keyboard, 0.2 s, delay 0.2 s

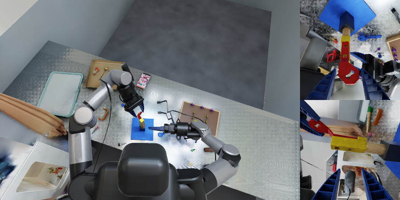R 22 1028 288, -100 6 6, 7 98 17, 38. L -46 945 358, 35 85 -39, 74 0 67, 46. Camera 1193, 2 90 43, 100 -2 0

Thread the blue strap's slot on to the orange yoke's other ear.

L> a2 r5 w2 x1
